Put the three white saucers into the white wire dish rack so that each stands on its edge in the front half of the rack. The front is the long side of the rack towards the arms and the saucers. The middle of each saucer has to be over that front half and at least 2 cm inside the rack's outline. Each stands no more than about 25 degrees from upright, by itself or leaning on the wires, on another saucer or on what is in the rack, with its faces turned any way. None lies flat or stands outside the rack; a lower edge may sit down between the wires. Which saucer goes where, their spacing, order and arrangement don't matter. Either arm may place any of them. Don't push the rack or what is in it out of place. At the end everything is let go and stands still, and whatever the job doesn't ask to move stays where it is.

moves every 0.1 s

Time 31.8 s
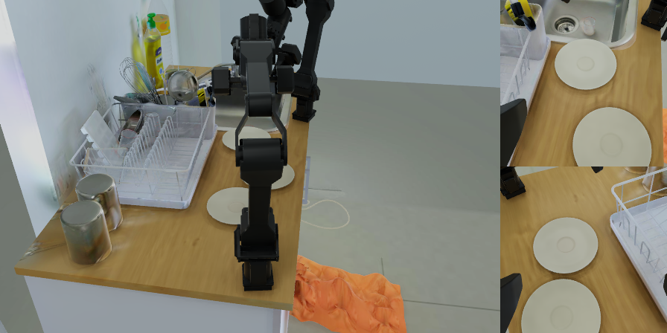C533 R503625550465566433413503548087 L501625530497564577600499504087

R503501506 L499506496499502503500
R506502512 L498512492499505506500
R511504521501500499500 L496520485498508511500
R515504527502500499500 L496526480497511515500
R519508534503500499500 L495534475496514519500
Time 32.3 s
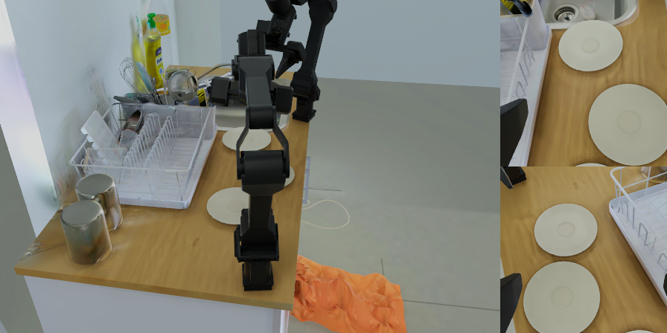C533 R508627559466567434413503548087 L500634523496566575598516491086

R521511539 L494539471496516522500
R522515541503500499500 L493541469496516523500
R522516540503500499500 L493541470496516523500
R521519538503500499500 L494542470495517523500
R520522538503500499500 L494542470495517523500
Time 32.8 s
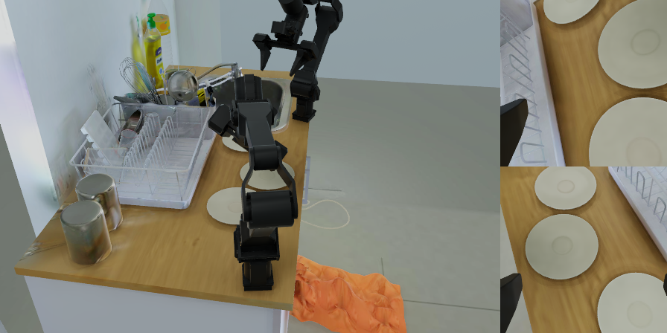C533 R519634579467571437413503549087 L497654508492569572578549462086

R519525537 L494542470495517522500
R519527536503500499500 L494541470495517522500
R516525530 L496540469494518522500
R514523525502500499500 L497538469493518522500
R510518518502500500500 L498533474493516519500
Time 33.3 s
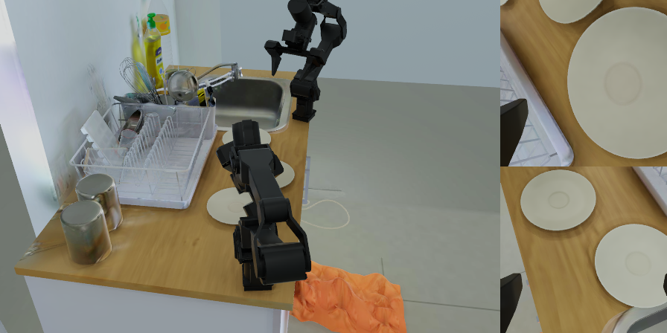C533 R528645595468572439412502548087 L494674493488573568541566437086

R507515514 L499528479493515516500
R504510509 L499522486495511512500
R503507506 L500518491496509510500
R502503503 L500512496497506506500
L500508498498504504500
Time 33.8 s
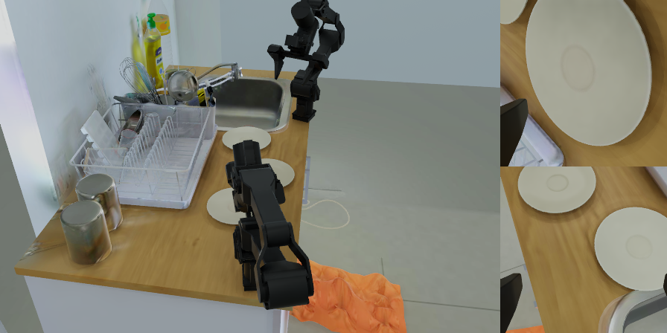C533 R529649599467573440413501549087 L494683487486575564517566427086

L500503499
hold
hold
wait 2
L500502501501500500500
L499503503502500500500
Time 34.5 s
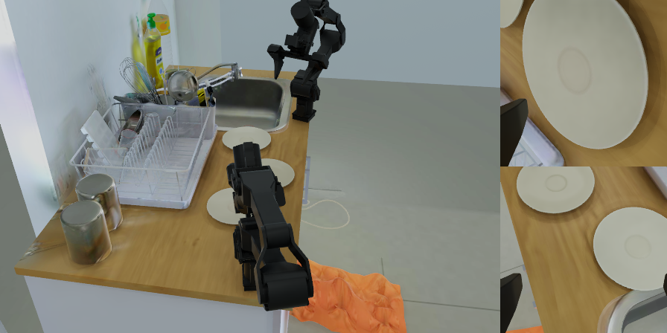C533 R529649599467573440413501549087 L494684487486575565516566427086

L499505504502500500500
L499505505503500501500
L499504506503501501500
L499503507
L498502507504500501500
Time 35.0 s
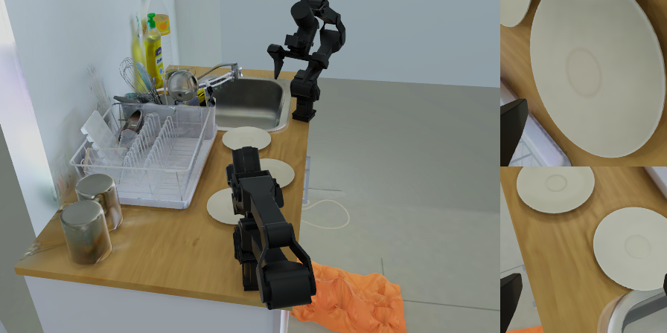C533 R529649599467573440413501549087 L493686490485571569514570430086

L499501508506500501500
L498502507504500501500
L499501508
L499500507502500500500
L499499505503500500500
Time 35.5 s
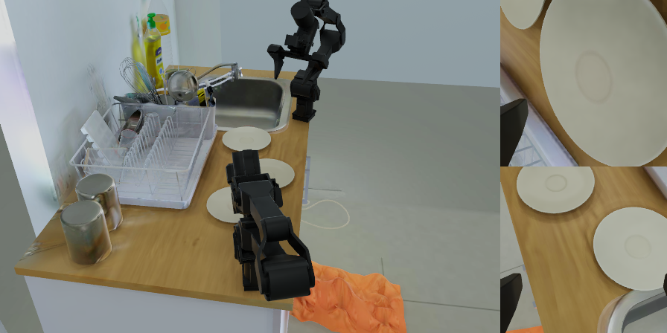C533 R529649599467573440413501549087 L492686494484567573514575435086

hold
hold
hold
hold
L500500500501500500460
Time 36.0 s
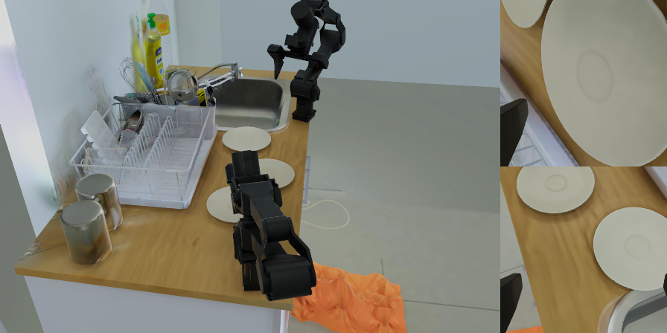C533 R529649599467573440413501549087 L492686494484566574514575436086

L500500500501500500460
L500500500500500500460
L500499500500500500460
L500498500500500500471
L500499500500500500484
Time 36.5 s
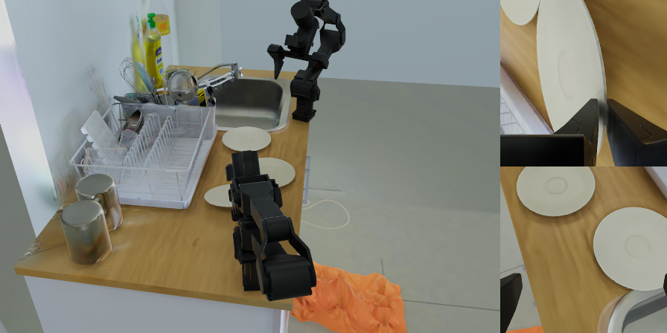C533 R529649599467573440413501549087 L492686494485566573514575435003

hold
L500499500
L500498500
hold
hold
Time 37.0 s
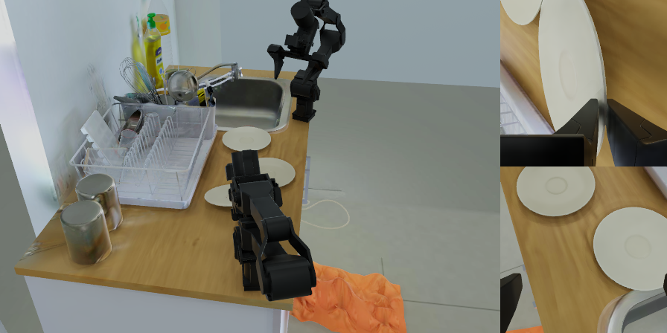C533 R529649599467573440413501549087 L492686494485566573514575435003

hold
L501496496
L501492493499500500498
L501482494498498499498
L500475496497497497498
L499468500497490490498
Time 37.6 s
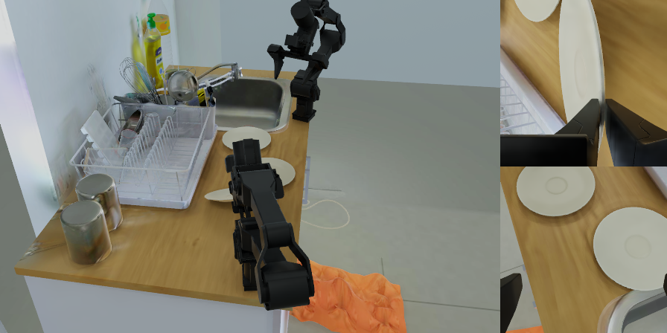C533 R529649599467573440413501549087 L493678492484569571519573434002

L498465503497483484499
L498459508497477480499
L496455511496473478499
L496453515497472477499
L495454517497471478499
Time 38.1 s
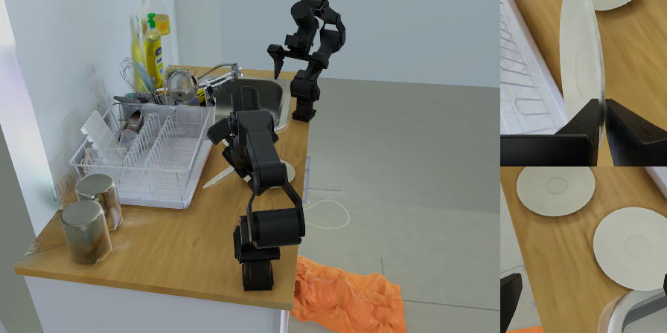C533 R529649599467573440413501549087 L492660496483579559563555445002

L496456519496471479499
L497456520496471478499
L496458522498470479499
L494459523499469480499
L491462526500469481499
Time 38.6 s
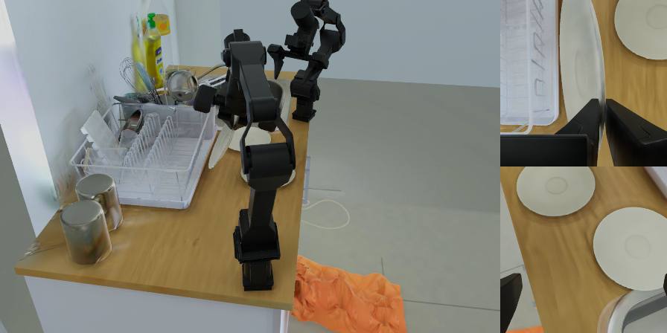C533 R529649599467573440413501549087 L489636508486588545597521491002

L488464527501468481499
L483469529502468483499
L479473530503467484499
L472479533505466486499
L468484534507466488499
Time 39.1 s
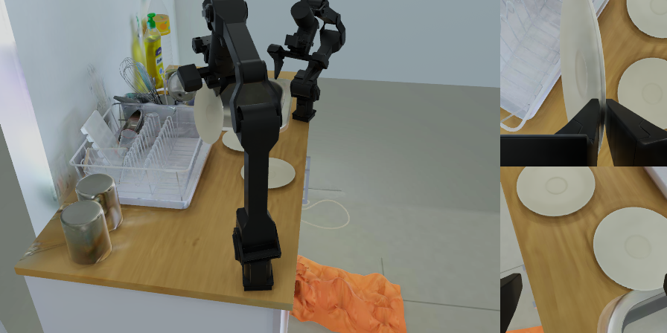C533 R529649599467573440413501549087 L480624521486590541591496542002

L465492536508467490499
L463498537507467492499
L461506538507467494499
L462510538508468496499
L467514534508472497499
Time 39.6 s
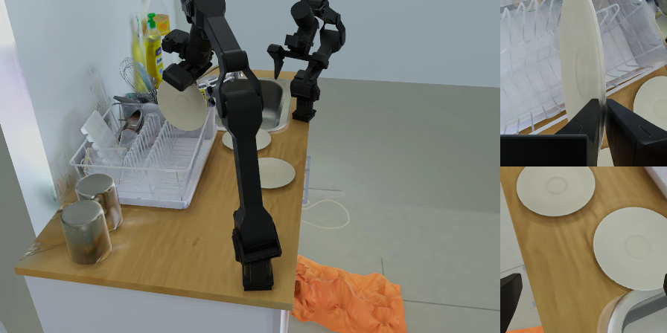C533 R529649599467573440413501549087 L460626542471587540548477585002

L472514530507476498499
L479514522505482499499
L484511517504485499499
L490507511503490500499
L493504508503494500499
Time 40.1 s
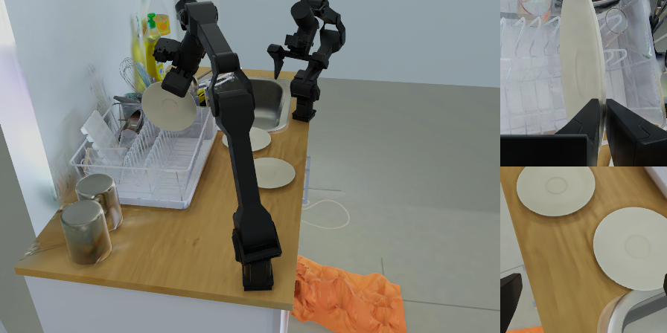C533 R529649599467573440413501549087 L452632552462585536524471593002

L497501504502497500499
hold
hold
hold
hold
L501502497498499500499
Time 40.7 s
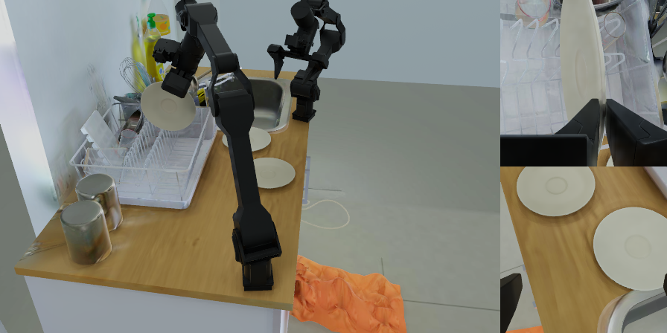C533 R529649599467573440413501549087 L451633552461585536522470593002

L502505494496498500499
L501509497495498501499
L501512502496499501499
L501515505496499501499
L501517505495499501499
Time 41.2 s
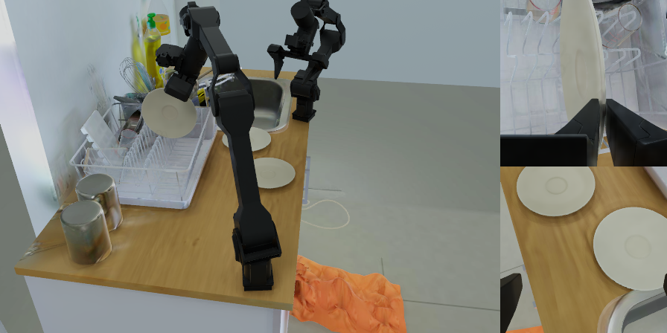C533 R529649599467573440413501549087 L452638552460587529521478595002

L501520504493499501499
L501521503493500502499
L501521503493500502499
L501523503493500501499
L502520502494499499499
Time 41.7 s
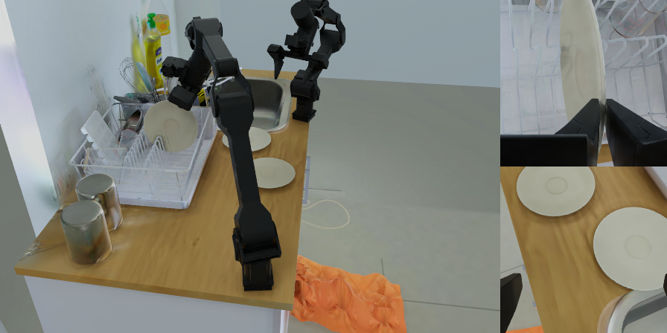C533 R529649599467573440413501549087 L452648553457588519521489597002

L501518501495499499499
L500513499498499496499
L499510498501499492499
L498506498501499492499
L498505498501499495499
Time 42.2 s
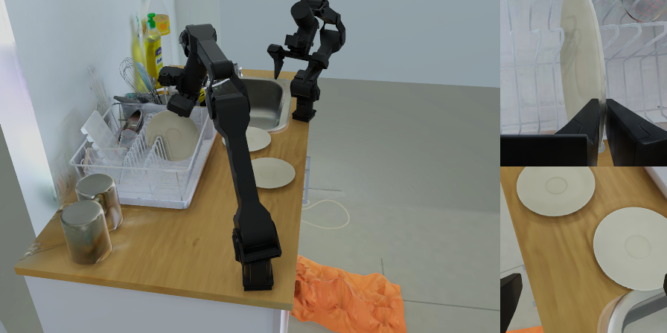C533 R529649599467573440413501549087 L452654553465592516518490598002

hold
hold
hold
hold
L501498499500500500540
L501497499500500500540
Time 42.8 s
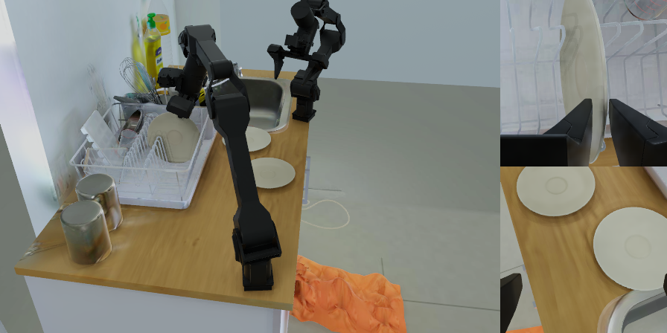C533 R529649599467573440413501549087 L452654553466593516518489598021

L504490497501500500540
L506487494501500500540
L507482492501503501537
L508480491501505502525
L506488494499514508500
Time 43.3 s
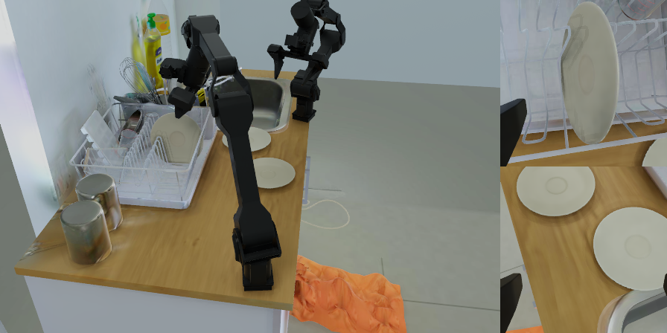C533 R529649599467573440413501549087 L455647550465592519521487597088

L504496498498522512500
L508505498496529516500
L514506495495532517500
L521510491495533518500
L525513489495533517500
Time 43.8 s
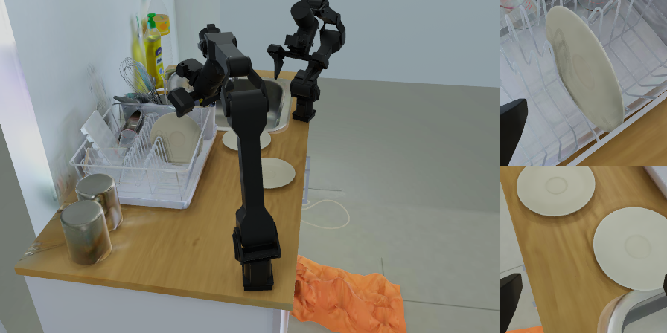C533 R529649599467573440413501549087 L462648546456582536569506572086

L529515487495533517500
L531516486495533518500
L533517484496532518500
L534519484496531518500
L535520483496531518500
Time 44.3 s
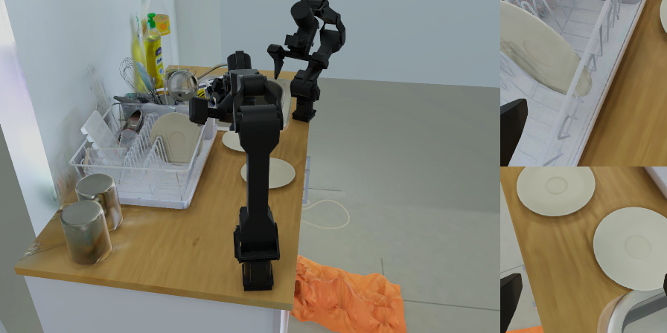C533 R529649599467573440413501549087 L478657538459573555591534523086

L535520482497532518500
L535520482498532518500
L535521482498531518500
L535522482498531518500
L533522481498531519500
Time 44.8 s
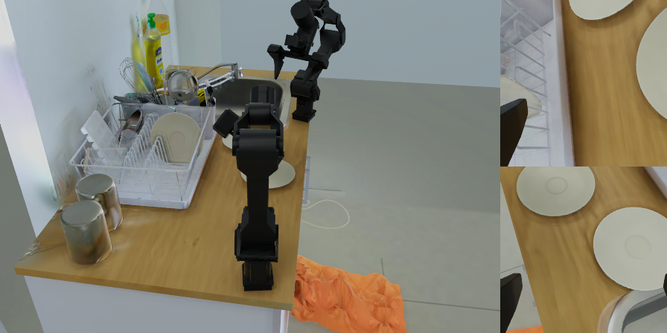C533 R529649599467573440413501549087 L495667529474564572575561474086

L531522483498532520500
L530521484499532520500
L526520487500531520500
L524521488500531520500
L517516493500528519500
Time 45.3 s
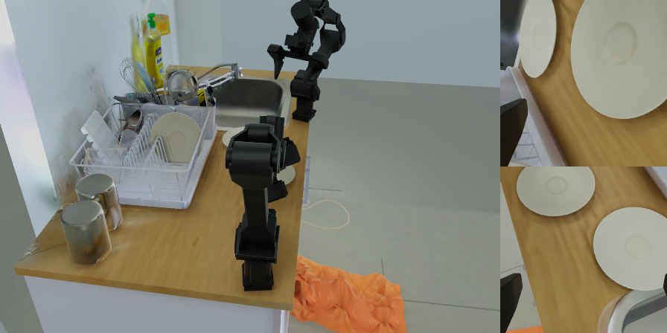C533 R529649599467573440413501549087 L507676523493560580533577446086

L512513496501524517500
L506509500501518513500
L503507501501514510500
L501504502500509507500
L500503501500506505500
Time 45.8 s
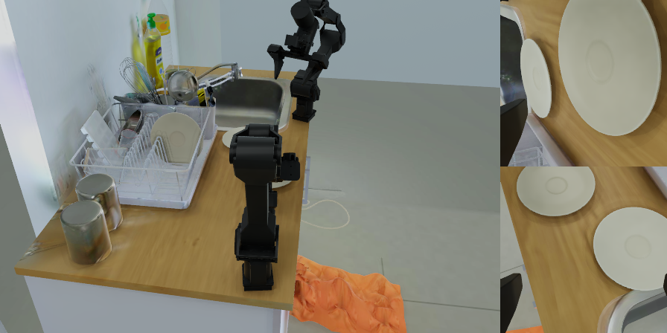C533 R529649599467573440413501549087 L510680522506558581498581442086

L500502501500503502500
hold
hold
hold
hold
L501504501
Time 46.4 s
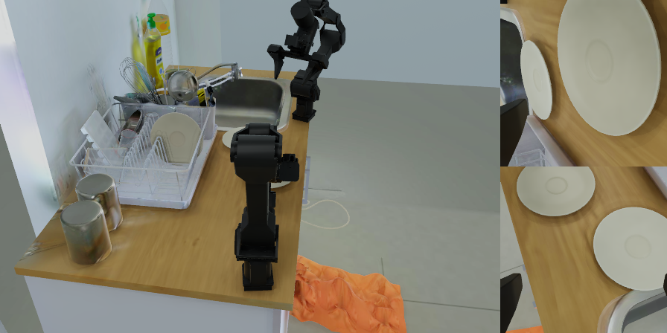C533 R529649599467573440413501549087 L509680523506558581496581442086

L501506503
L502507505
L502507506
L503506507
L503506508
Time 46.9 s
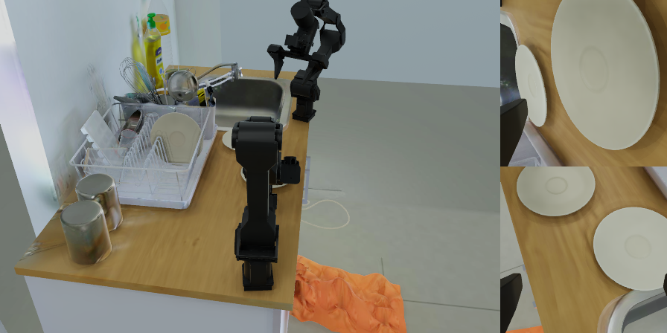C533 R529649599467573440413501549087 L511683525507559581495581442086

L503504510
L501503510
L501501509
L500501509
L500501507
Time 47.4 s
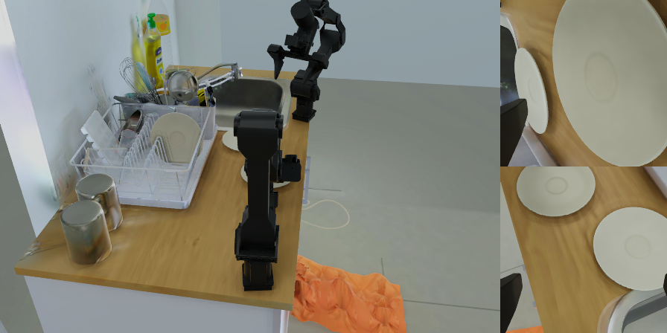C533 R529649599467573440413501549087 L511685529507559581496581442086

L501501506
L500500503
hold
hold
hold
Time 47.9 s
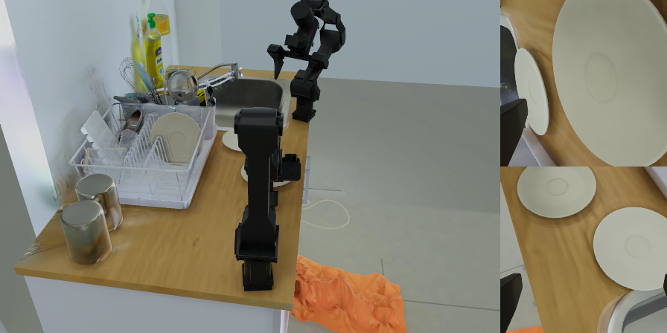C533 R529649599467573440413501549087 L511685530507559581495581441086

L500499501500500500460
L500499501500500500460
L500499500500500500460
L500499500500500500460
L500500500500500500472
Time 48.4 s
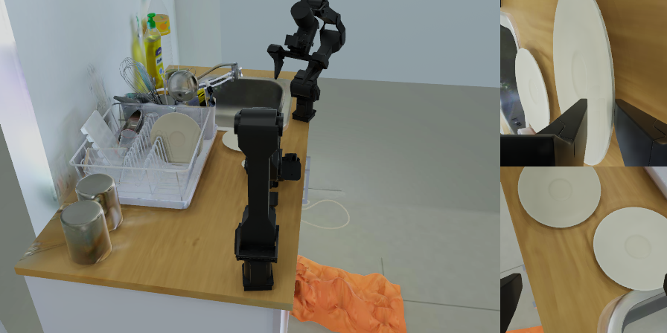C533 R529649599467573440413501549087 L511685530507559581495581441009

L500499500500500500486
L500498500
L500498500
L500498501
hold
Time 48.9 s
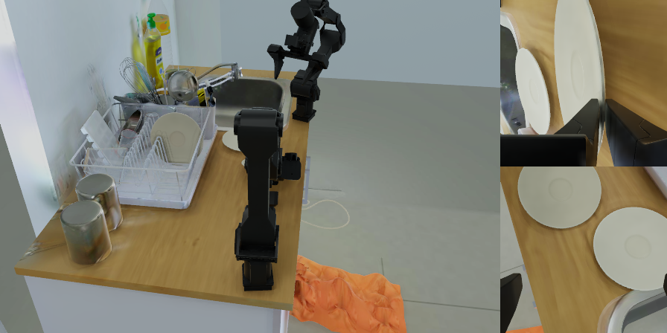C533 R529649599467573440413501549087 L511685530507559580495581441002

hold
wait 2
L500494500
L500489500
L500481500500497499498
L500477500499495497498
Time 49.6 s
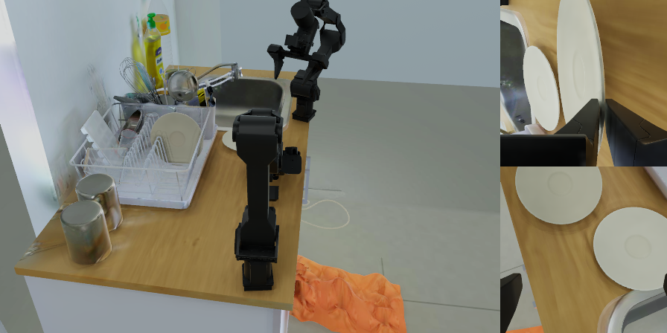C533 R529649599467573440413501549087 L511681531506559581496581441002

L498474500496488490498
L495472500493481485498
L492467499492475480498
L489463498492471479498
L486462497491470479498
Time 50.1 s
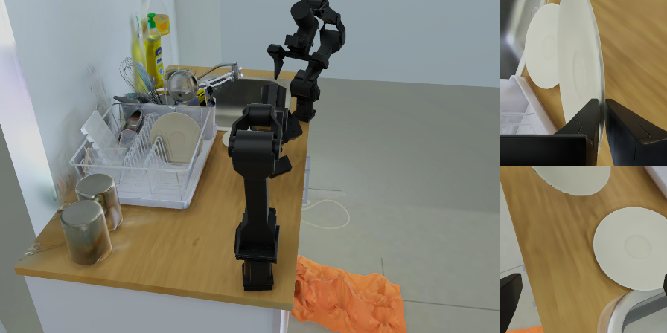C533 R529649599467573440413501549087 L508664530493569572543567440002

L484461496490470480498
L482461494491469480498
L481462494491469480498
L481462494492468480498
L480463493493468481498
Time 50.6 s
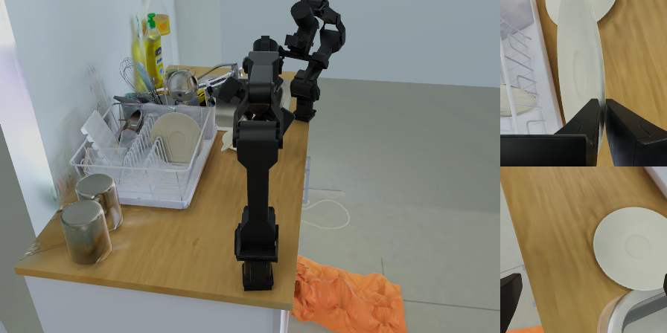C533 R529649599467573440413501549087 L499644528484583554587537469002

L478464494495467482498
L476466495496466483498
L473469498499466484498
L470472500501465485498
L467479504503464487498
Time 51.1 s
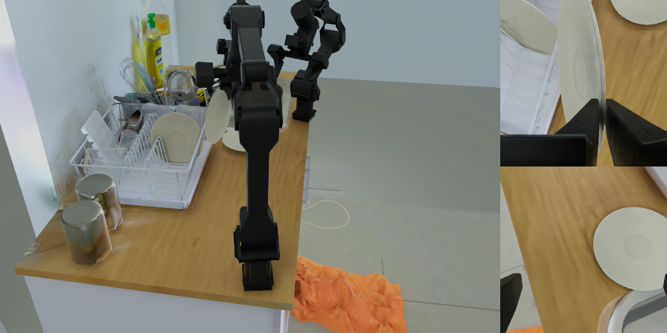C533 R529649599467573440413501549087 L486628527479589540596511526002

L465484507504464488498
L461494511504463491498
L459499513504463493498
L457508514504463494498
L456512515505464496498
